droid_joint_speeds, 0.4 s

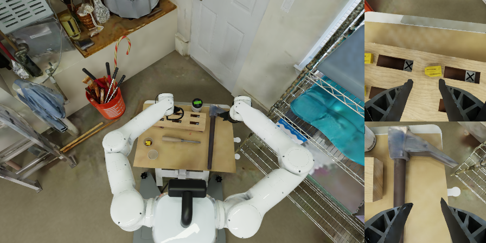R joints 24 -40 -32 -90 159 44 -55, 516 -259 186, 26 -1 -96, -8 -100 -1, 43. L joints 11 -65 -3 -68 -143 37 68, 592 112 113, 33 3 -94, 9 -100 0, 40. Camera -31 25 1220, 45 -1 -89, 3 -100 2

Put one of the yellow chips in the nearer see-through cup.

[0.00, 0.00, 0.00, 0.00, 0.00, 0.00, 0.00, 0.48, 0.12, -0.16, 0.00, 0.26, 0.22, 0.01, -0.19, 0.51]
